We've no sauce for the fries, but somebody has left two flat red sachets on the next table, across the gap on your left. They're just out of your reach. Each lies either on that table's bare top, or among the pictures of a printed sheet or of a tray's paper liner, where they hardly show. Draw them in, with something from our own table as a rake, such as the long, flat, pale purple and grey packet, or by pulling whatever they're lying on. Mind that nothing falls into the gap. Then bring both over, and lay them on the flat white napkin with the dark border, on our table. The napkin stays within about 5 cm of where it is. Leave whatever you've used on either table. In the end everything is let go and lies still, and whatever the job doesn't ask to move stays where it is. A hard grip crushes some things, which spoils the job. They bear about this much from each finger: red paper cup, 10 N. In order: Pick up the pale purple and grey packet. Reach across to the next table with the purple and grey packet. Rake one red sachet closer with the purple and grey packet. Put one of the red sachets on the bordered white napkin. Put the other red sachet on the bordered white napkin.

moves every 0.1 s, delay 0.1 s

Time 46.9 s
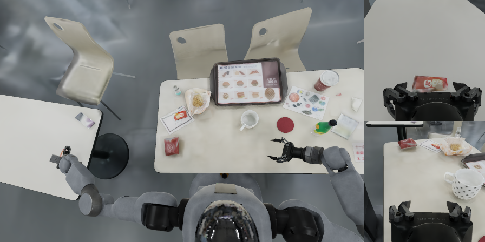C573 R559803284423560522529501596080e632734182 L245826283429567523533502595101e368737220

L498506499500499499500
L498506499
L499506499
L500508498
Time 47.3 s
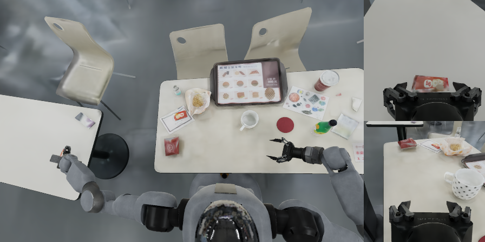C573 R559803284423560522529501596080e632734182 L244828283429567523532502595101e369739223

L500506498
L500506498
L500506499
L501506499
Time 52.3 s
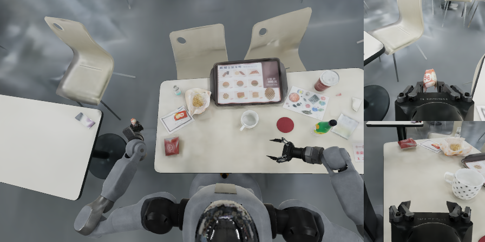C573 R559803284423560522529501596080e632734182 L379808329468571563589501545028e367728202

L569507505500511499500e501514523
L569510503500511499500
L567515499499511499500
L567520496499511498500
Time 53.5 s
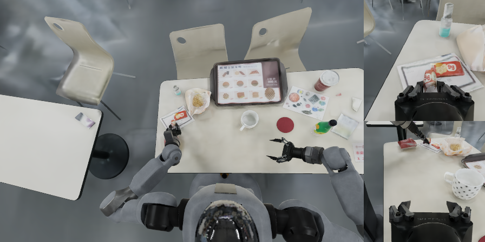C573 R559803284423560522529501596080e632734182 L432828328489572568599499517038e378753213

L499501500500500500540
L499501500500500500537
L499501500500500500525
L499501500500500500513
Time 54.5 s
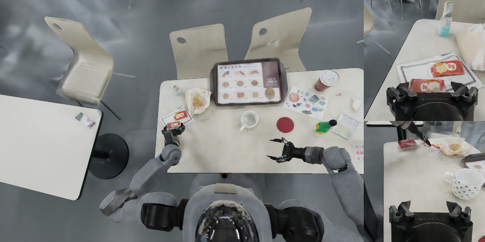C573 R559803284423560522529501596080e632734182 L431828328489572568599499517093e377752213

L505470487
L505465485
L506464484
L507464485e494487491
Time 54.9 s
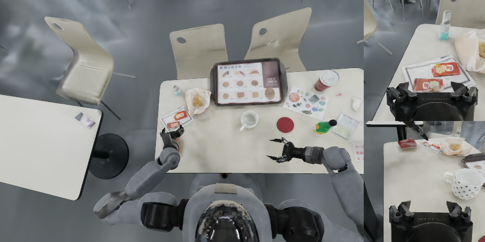C573 R559803284423560522529501596080e632734182 L431816321489572568599499517093e373746210

L507469487e497492491
L506475489
L503486494
L502494499
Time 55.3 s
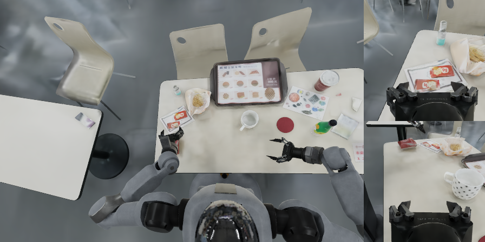C573 R559803284423560522529501596080e632734182 L433806317490572569599499516093e371742208

hold
hold
hold
hold
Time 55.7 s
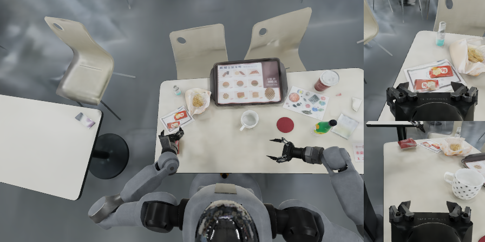C573 R559803284423560522529501596080e632734182 L433806317490572568599499516093e371742208

hold
hold
hold
hold
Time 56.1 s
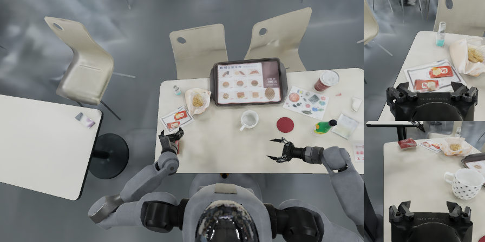C573 R559803284423560522529501596080e632734182 L433806317490572569599499516093e371742208

hold
hold
hold
hold
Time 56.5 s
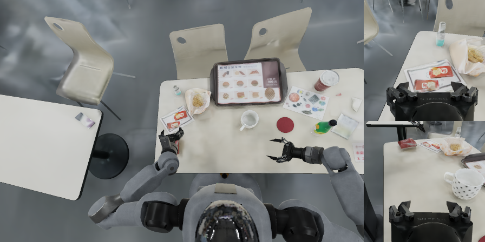C573 R559803284423560522529501596080e632734182 L433806317490572569599499516093e371742208

done
